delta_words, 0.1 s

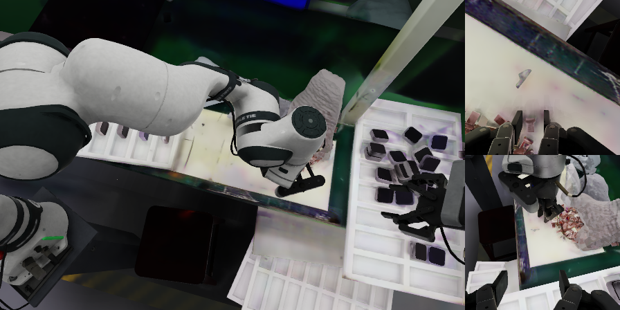R 356 649 121, -58 77 27, 43 0 90, 66. L 144 835 236, 0 100 -1, -96 0 -27, 30. Camera 853, 0 94 34, 100 0 0

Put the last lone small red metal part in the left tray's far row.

R right 0 open 1 L right 3 down 4 away 2 tipaway 1 ccw 1 open 1
